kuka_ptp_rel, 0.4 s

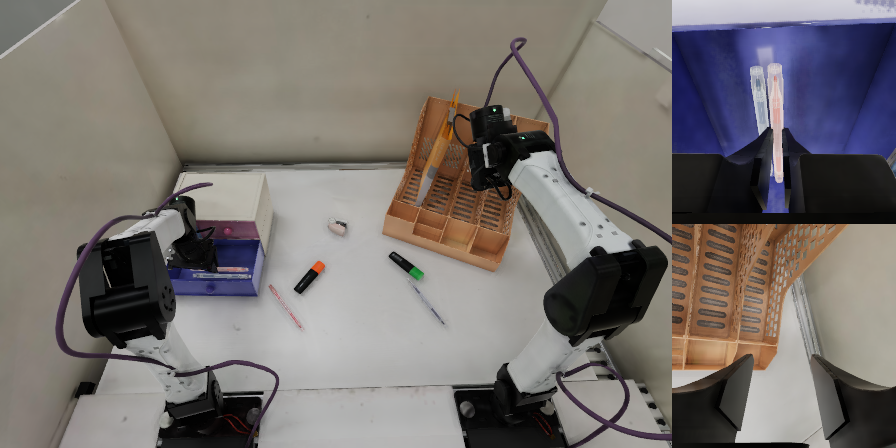R joints 9 98 101 -54 38 0, 416 -344 263, 58 -53 -61, -26 -84 48, 54. L joints 12 103 68 -44 -7 -75, 344 368 34, 15 15 -98, 99 -5 14, 10. Camera -124 53 795, 62 -2 -78, -3 -100 0

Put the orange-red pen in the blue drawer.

R: GRIP(54.6)
L: PTP_REL {A1 -0.09, A2 -0.02, A3 -0.23, A4 0.22, A5 -0.03, A6 -0.03}
L: GRIP(0.0)
